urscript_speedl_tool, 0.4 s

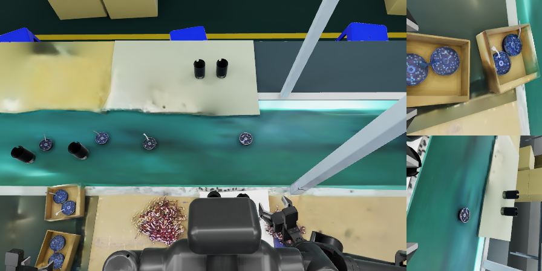R 247 1111 179, -25 50 83, 96 0 28, 88. L -648 1179 -40, 7 87 49, 99 0 -14, 89. Camera 1313, -2 92 38, 100 2 0

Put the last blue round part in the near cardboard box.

halt
